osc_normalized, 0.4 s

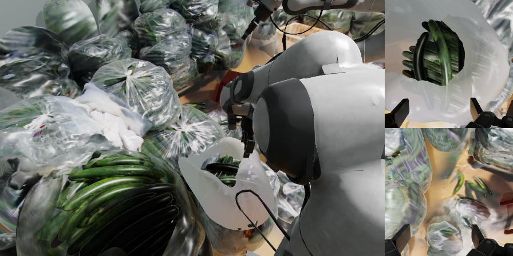R 351 -534 900, 49 0 -87, 0 -100 0, 88. L 184 35 662, -1 14 -99, 29 -95 -13, 88. Camera 166 634 1332, 28 -66 -70, -92 -38 0

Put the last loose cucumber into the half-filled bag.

[0.000, 0.000, 0.000, 0.000, 0.000, 0.000, -1.00, -0.064, 0.151, 0.267, 0.002, -0.005, 0.003, -1.00]
